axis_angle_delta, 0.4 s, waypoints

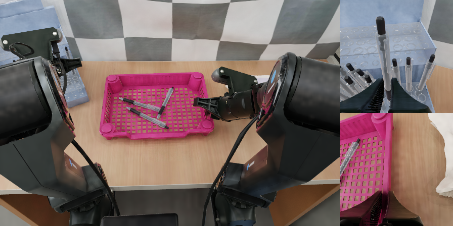R 239 -132 43, 50 34 -80, 4 -93 -37, 7. L 319 298 139, 78 34 -52, 38 -93 -4, 9. Camera -192 1 581, 62 -3 -78, -2 -100 2

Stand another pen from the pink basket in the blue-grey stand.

right position: -0.2 0.0 -0.2; rotation: 0.30 0.94 0.16 1.1; gripper: 0.1
left position: 0.0 0.0 -1.0; rotation: 0.60 -0.76 0.27 1.2; gripper: 0.3
